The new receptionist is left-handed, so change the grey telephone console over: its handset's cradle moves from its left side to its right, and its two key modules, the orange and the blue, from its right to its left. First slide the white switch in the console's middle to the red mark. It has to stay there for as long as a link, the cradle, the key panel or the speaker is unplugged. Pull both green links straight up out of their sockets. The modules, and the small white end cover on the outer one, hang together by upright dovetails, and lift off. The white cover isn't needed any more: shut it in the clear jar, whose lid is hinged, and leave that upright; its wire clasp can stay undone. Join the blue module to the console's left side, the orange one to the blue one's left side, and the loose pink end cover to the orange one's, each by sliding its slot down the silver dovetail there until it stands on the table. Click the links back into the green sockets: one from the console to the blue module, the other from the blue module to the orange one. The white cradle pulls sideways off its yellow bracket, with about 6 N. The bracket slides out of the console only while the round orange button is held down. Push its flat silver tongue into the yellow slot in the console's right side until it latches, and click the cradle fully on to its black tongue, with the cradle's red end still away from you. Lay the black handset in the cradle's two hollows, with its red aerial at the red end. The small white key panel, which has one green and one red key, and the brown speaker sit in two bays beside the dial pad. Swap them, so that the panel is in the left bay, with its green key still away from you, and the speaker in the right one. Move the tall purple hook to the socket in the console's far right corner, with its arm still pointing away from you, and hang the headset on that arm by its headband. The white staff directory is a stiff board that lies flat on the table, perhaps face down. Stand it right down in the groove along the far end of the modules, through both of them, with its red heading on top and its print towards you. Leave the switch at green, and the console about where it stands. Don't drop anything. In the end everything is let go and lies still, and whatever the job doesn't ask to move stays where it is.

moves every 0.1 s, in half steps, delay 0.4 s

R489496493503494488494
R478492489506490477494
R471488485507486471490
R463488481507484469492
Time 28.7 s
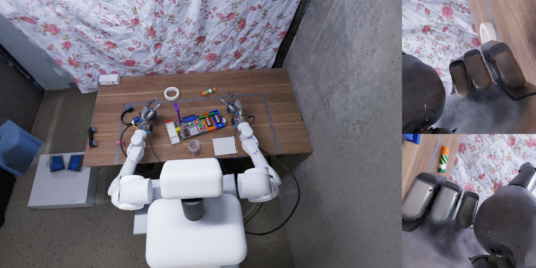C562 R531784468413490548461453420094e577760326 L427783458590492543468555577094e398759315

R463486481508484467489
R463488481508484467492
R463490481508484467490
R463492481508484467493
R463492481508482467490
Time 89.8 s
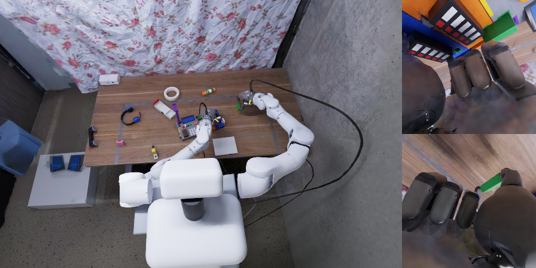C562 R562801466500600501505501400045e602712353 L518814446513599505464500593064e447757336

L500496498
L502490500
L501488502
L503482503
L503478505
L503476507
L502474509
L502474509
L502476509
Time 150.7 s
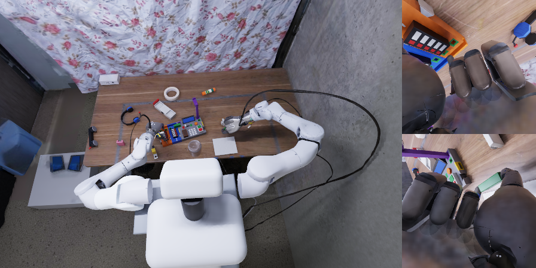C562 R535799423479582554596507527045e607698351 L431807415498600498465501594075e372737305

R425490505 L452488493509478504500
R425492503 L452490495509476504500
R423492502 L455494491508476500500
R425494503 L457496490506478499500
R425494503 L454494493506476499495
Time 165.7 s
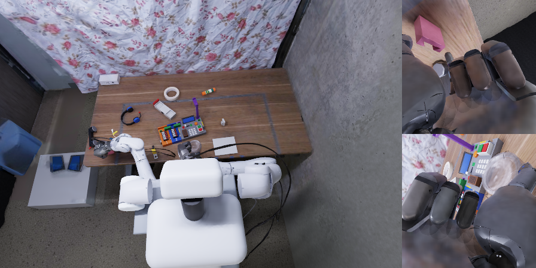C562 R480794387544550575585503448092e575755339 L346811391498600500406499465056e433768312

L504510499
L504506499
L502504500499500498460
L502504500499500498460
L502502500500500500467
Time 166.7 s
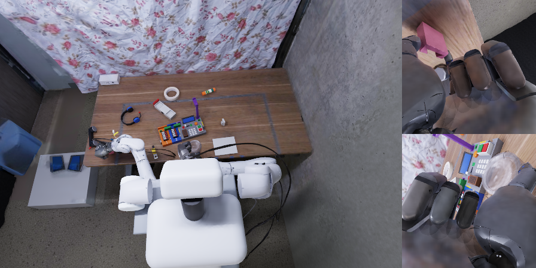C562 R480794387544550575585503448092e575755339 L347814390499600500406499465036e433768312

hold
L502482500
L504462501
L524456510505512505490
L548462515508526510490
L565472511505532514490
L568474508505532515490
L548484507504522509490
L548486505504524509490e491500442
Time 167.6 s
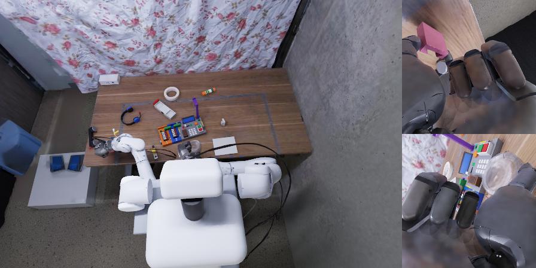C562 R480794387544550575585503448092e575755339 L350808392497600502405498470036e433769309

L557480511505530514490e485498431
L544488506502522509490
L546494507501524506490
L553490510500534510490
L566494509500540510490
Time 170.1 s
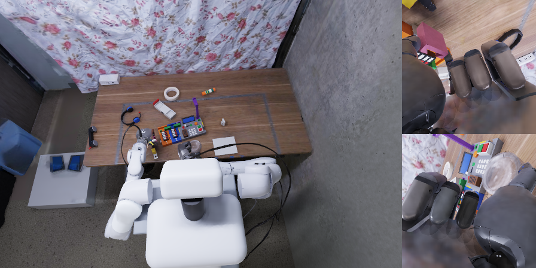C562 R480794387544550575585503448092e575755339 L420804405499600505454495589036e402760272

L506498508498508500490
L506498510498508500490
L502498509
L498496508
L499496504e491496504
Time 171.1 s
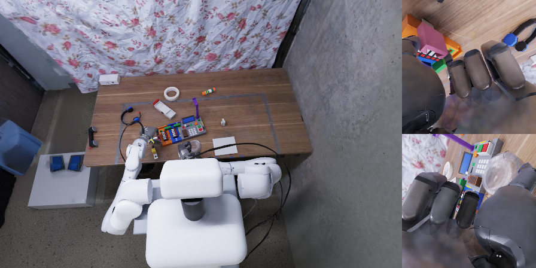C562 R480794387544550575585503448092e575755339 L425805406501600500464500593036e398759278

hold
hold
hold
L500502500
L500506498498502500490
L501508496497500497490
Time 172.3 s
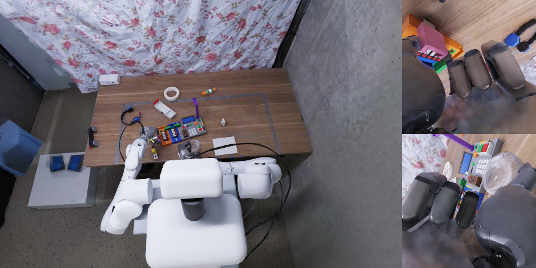C562 R480794387544550575585503448092e575755339 L426806406502600499465501594036e397759278

L500514500
L500518498
L500518498
L500516498
L500516498
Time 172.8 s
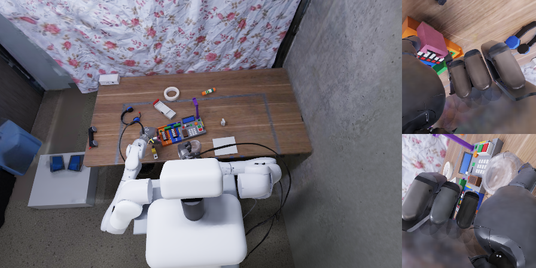C562 R480794387544550575585503448092e575755339 L425807407502600499465502594036e398759279

L500518498
L500516498
L500516498
L500516498
L500514498
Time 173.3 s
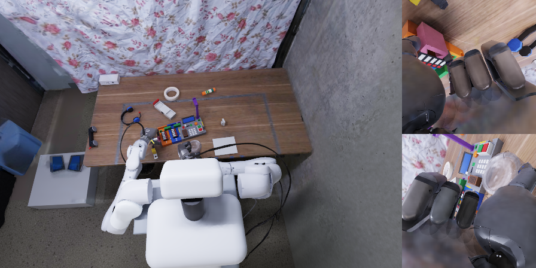C562 R480794387544550575585503448092e575755339 L425811407502600499465502594036e398759278

L500510498
L500506498
L500504498
L500504498
L500504498
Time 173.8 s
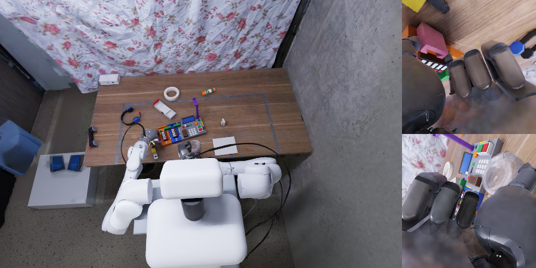C562 R480794387544550575585503448092e575755339 L425813407502600499465502593036e399760278

hold
L500500498498500500520
L500498500500500500520
L500498500500500500514
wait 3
R506510510 L500482502
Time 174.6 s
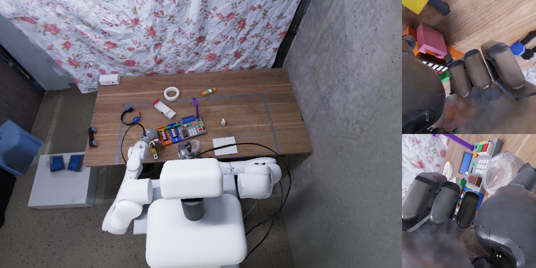C562 R480794387544550575585503448092e576755339 L425814406502600498465502593049e399760278

R512518519 L500470502
R512514517 L497474503
R511510515e510510474 L497476503
R507508514e510514467 L498476501
R514514510 L497476503
R510512509 L497480503
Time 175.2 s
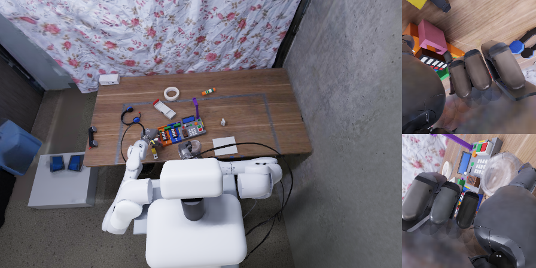C562 R481796389543550575586503448092e577754339 L426811406502600498465503594050e398759279

R508510508 L497488503
R508510510e506508477 L497494503
R508510510e506510473 L497496503
R509510506 L498496501
R507508504
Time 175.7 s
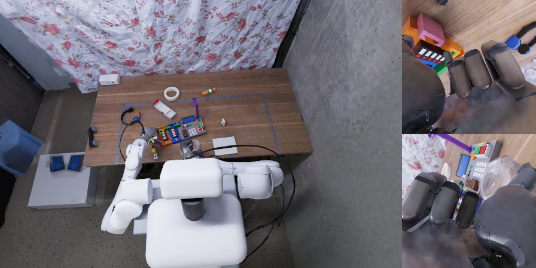C562 R483798391543550575586503448092e578756335 L426807406502600498465503594050e398759279

R505504503
R504504501e501504488
R502502500500500500460e501504488
R500502498500500500460
R499502498500500500460
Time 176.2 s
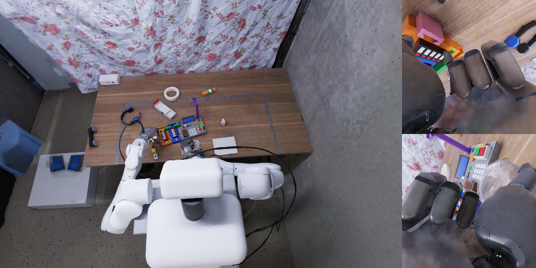C562 R484799393544550575585503448092e579757332 L425806407502600498465502593050e398759279

R499502498500500500460
R500500498500500500460
hold
hold
hold
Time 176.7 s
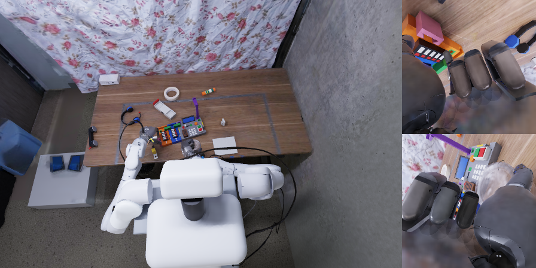C562 R484799394544550575585503448081e580757331 L425806407502600498465502593050e398759279

hold
R502496500493500511490
R504494501489500522490
R509488506485502529490
R511488505484502531490
R513488507484502531490
R515488508484502531490
R516486510484502531490
R518488510484502531490
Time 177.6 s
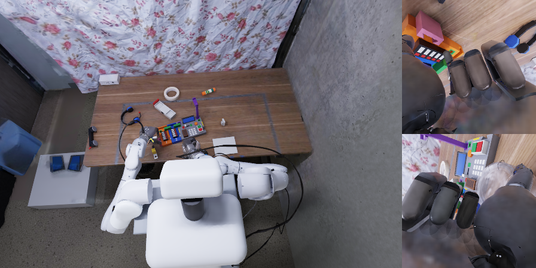C562 R484798393534563570584513448081e587753329 L425806407502600498465502593050e398759279

R518488512485502529490e546460478
R520488513485502529490e542460477
R520488513486502532490
R523488518487504530490
R523492518485504527490
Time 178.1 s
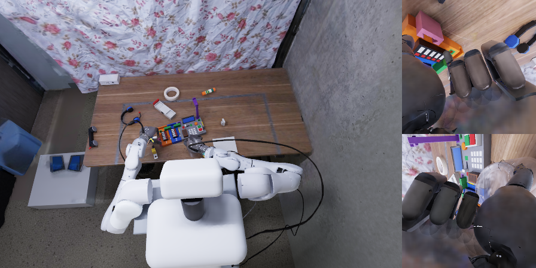C562 R486795394512581558578528444081e599743326 L425806407502600498465502593050e398759279

R521492517487502530490
R521494517487502530490
R523496518485502529490
R521496515487502530490
R523498516487502528490
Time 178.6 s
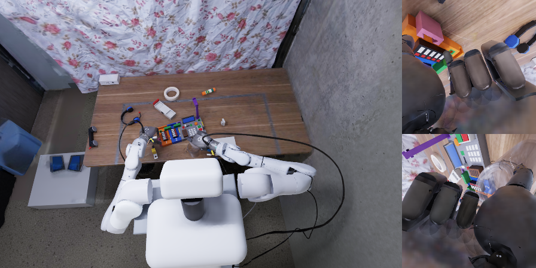C562 R488793395487589544568540439081e608733322 L425806407502600498465502593050e398759279

R522504513485500529490
R519504515485500529490e496510489
R519504515485502529490e493520486
R517502514484502531490
R517506514484502531490
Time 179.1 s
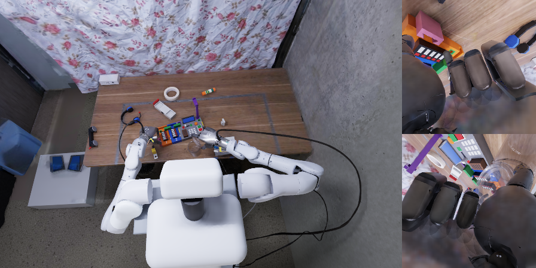C562 R491791397461587531554549432081e612727320 L425806407502600498465502593050e398759279

R517508514482502531490
R513508513482502531490
R511508513484502531490
R512508511485502529490
R510508511486500525490
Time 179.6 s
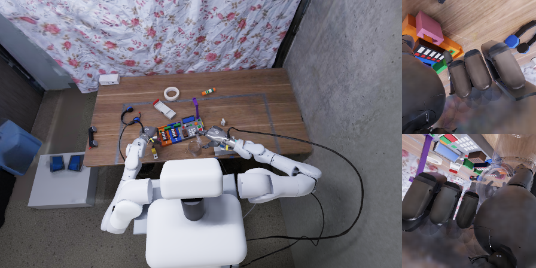C562 R495792398438576519540551424081e610731319 L425806407502600498465502593050e398759279

R506504510492500515490
R502502509
R499498504
R500496502
R500496502
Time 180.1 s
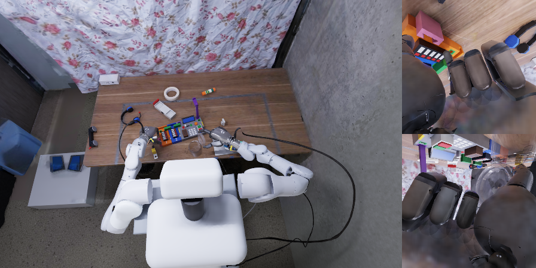C562 R498793400421560510527549417081e605738321 L425806407502600498465502593050e398759279

R498496501
R498498501
R500498502
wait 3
R500500502500500500517
R500500500500500500517
R500500500500500500513
hold
hold
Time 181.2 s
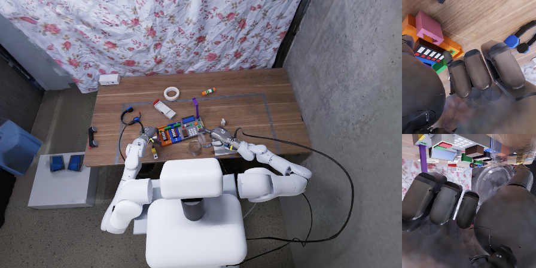C562 R498793400420559510526549417081e604739322 L425806407502600498465502593050e398759279

hold
hold
R521486497 L528496511503512505500
R541472493 L555490519504522507500
R536478496 L548492515503518505500
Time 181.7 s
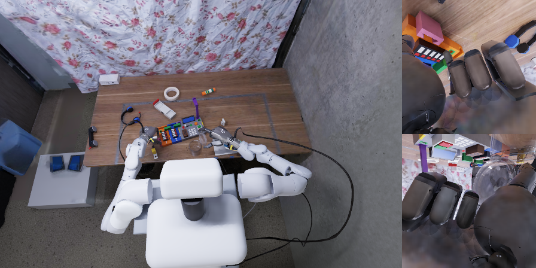C562 R498793401420559510526549417091e604739322 L425806407502600498465502593050e397759279

R530482495 L547492517505518505495
R532478493499500498500 L559492522504524509495
R536478496 L563490521504524507500
R533488498493502486474 L562490523506522508500
R533494498487504476474 L566494524506524510500
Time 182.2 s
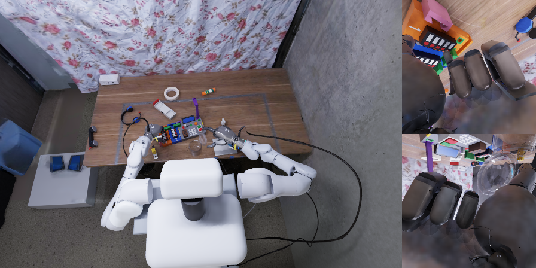C562 R504789400420559510526549417091e608734321 L433804409498600501475499597050e396759284

R530494497491502477491e524446485 L563494521504524507500
R528494494491500479478e519446488 L562496523504524507495
R531496497487504476477 L566498526506526510495
R531496499489504477493 L562498523506522508500
R530496495489502477478 L564496523504522507500
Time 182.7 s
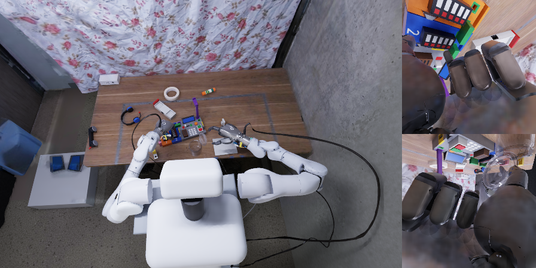C562 R512786400427568507529541413066e614722319 L448803414492599506496494600048e396760294

R532498495488502474477 L570498525504526509500e508496563
R531496497489502479493 L562496523506524508500
R531492499489504479482e503488470 L562498523506524508495
R535494500488504474481e502500466 L566502524506526510495
R529490501491504479500 L562498523504522507500
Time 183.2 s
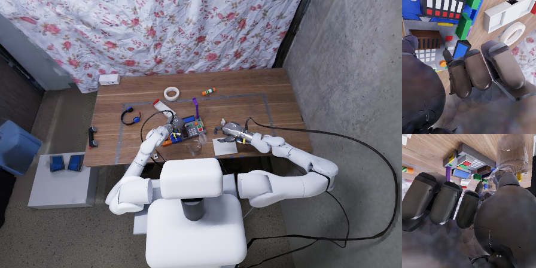C562 R520786399442581501533524409024e617710315 L463802419486598512516490598042e398760306

R524488504492504484500 L562496523504522507500
R524492502490504481500 L568498524506526510500
R522492503493504484500e498528481 L563496521506524508500
R509492504497502493500e497542479 L562496523506524508495
R498490508 L568498524506526510495
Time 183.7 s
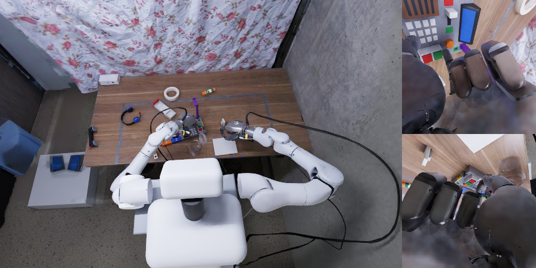C562 R528785399460591492534507406000e618709309 L478802425483597519537488592037e401759320

R497494505 L562498523504522509500
Re493536488 L562498523504522509500
Re490548483 L568500524506526510500
R493494503 L563498521506524508500
R498496501 L560500522504522507500
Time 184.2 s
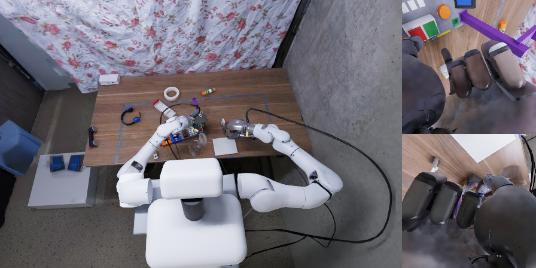C562 R531785399467594489532500405000e617714305 L494802430480594528556488582032e408756334

Re489538487 L564506523506524510500
Re485546484 L561504521506522510500
R495496503 L559508520504522509500
L557510522504522509500
L551508518504520509500
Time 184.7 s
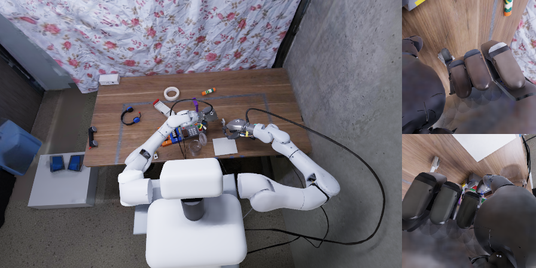C562 R531785399468594489532500405000e616719304 L509803435480591536572489568032e418749348

R502504499e490528491 L536506515503514507500
Re490528491 L526506510503512505500
L522506509503510505500
L523506507501510504500
L519504507501508504500
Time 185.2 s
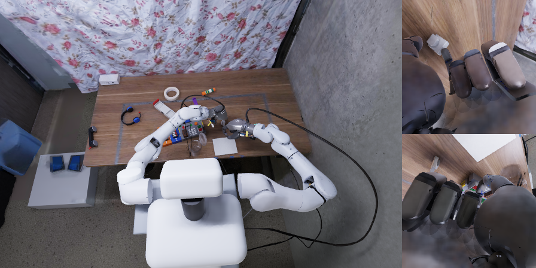C562 R531784399468594489532500405000e615723302 L523805440482589543584492553032e430740359

L515504506501506504500
L516504504501506502500
L516504504501506502500
L513504505501506502500
L510502502
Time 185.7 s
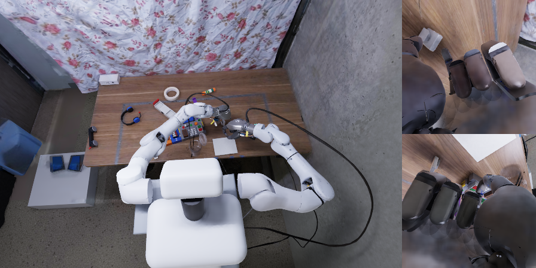C562 R531784399467594489532500405000e614726301 L529806442483587545588493547032e437734363

L504502501
hold
hold
hold
hold
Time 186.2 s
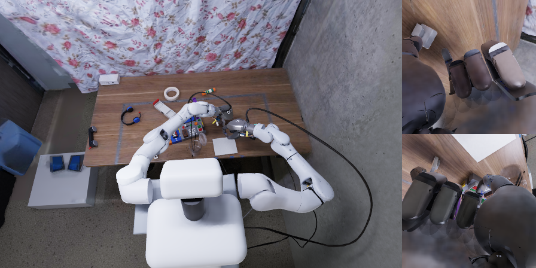C562 R531784399467594489532500405000e614726301 L532807443483587547590494543032e441730365

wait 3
L500512498500506502500
L502522499500510502500
L498524500500508502500
L496516501501506502500
L498514501
L500514500
L500514500
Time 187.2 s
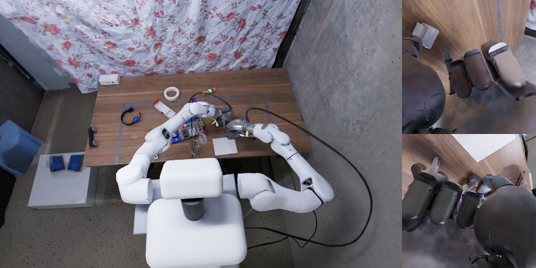C562 R531784399467594489532500405000e614726301 L533810442485587547592494539032e444729365

L500514500
L500512498
L500508500
L500506500
hold
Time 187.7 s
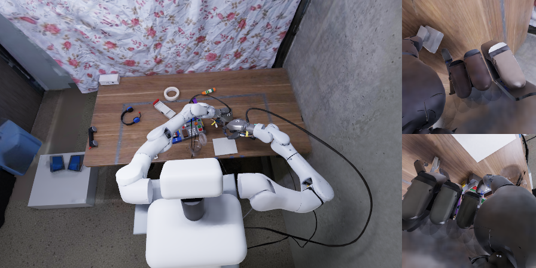C562 R531784399467594489532500405000e614726301 L532813443485586548593495537032e446728365

L500500500500500500470
L500500500500500500470
hold
hold
hold
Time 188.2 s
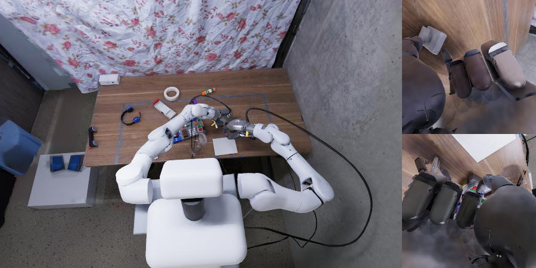C562 R531784399467594489532500405000e614726301 L532815442485586548593495537019e447728365

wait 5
L498478500
L496458499500498498497
L477444494497486493497
L454444485494476490497
L439440479493470486497
L436434477493468484497
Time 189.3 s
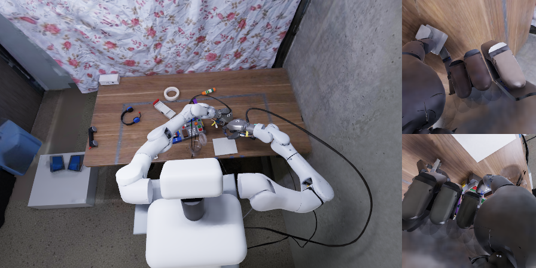C562 R531784399467594489532500405000e614726301 L532812442485586548593496537006e444729365

L432432476493466484497
L430432475493466486497
L431438471493466486497
L429440469493466486497
L435454464493468486497e450534441
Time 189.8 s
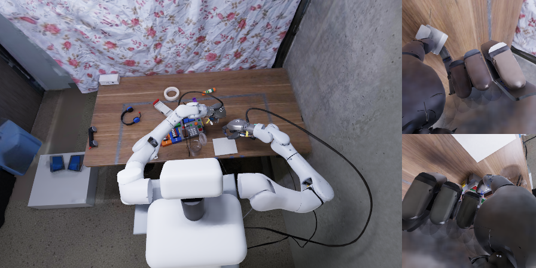C562 R531784399467594489532500405000e614726301 L519797438482590539581491558006e425741357

L441462461495472488497e458530441
L458478468496480493497
L461480464496480491497
L453480456494474490497
L460486462494478492497
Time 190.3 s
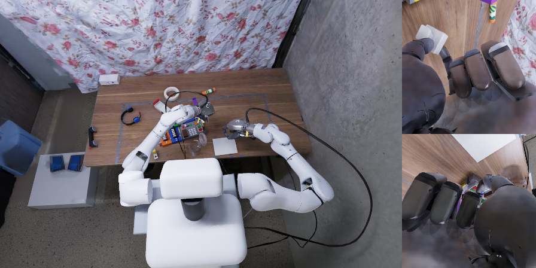C562 R531784399467594489532500405000e614726301 L502783431482594528559488580006e413752343

L462488460494480490497
L453484454494474490497
L458488459496478493497
L463490454494478490497e481514442
L455492446492472490497e481514432
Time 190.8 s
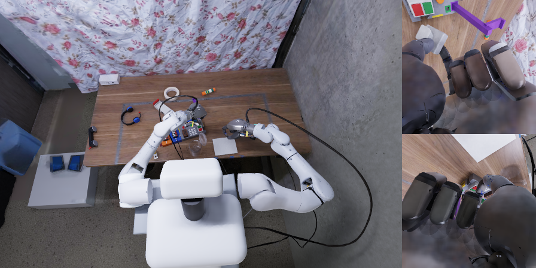C562 R531784399467594489532500405000e614726301 L492777422484597520541488590006e408758330

L468496460496480493497
L484510455496480493497
L484522445492470490497
L507538434491472488497
L522546441491478488497e527518428
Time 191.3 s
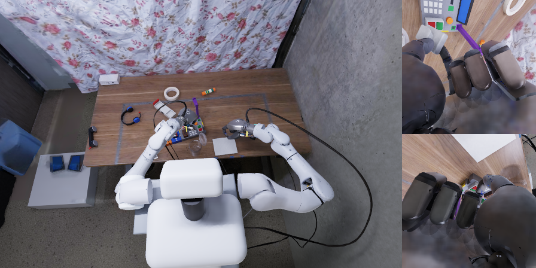C562 R531784399467594489532500405000e614726301 L482774411489599512520490598006e406762315

L526542449492484490497e524512444
L518528465495490495497
L519522474495494495497
L513520480495492495497
L511520480497492495497
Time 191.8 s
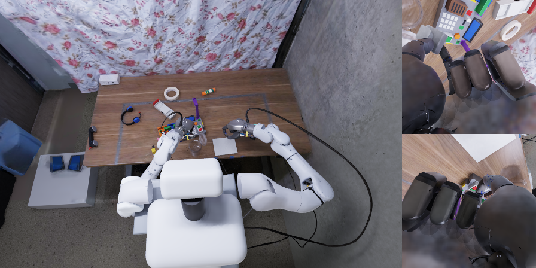C562 R531784399467594489532500405000e614726301 L480781401494600506496494600006e411767300

L510518482497494497497
L510518484497496497497
L509514488497496497497
L507514487497494497497
L507514487499494498497
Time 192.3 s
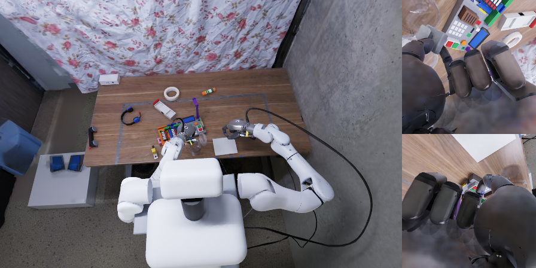C562 R531784399467594489532500405000e614726301 L483785396497600503488496599006e415768292

L507512487
L504508491
L501502496
hold
hold
